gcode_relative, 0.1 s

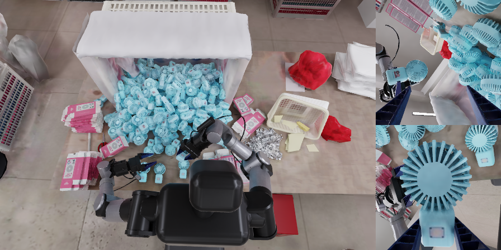R 279 96 263, -21 60 -77, -47 -76 -46, 43. L 291 264 162, 33 -93 -17, 72 36 -59, 86. Camera -8 58 1348, 41 0 -91, 2 -100 1

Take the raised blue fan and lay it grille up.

T1 G91 G1 X-7.8 Y-6.0 Z-11.2 A-2.1 B-1.4 C1.3 S0.3
T2 G91 G1 X2.7 Y6.9 Z-5.5 A2.6 B-0.4 C0.1 S86.7
